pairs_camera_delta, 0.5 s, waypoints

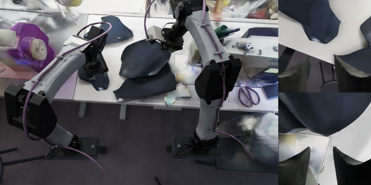R 142 -208 786, -31 27 91, -17 -96 22, 41. L -183 -80 777, -12 10 99, 92 -37 15, 41. Camera 818, 0 -33 -94

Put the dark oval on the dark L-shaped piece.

R: position x=-149 y=+30 z=+18 rotation rx=+0.1 ry=+6.8 rz=+25.2 grip=+1 | L: position x=-86 y=-28 z=-14 rotation rx=-1.1 ry=+12.2 rz=+33.3 grip=+1
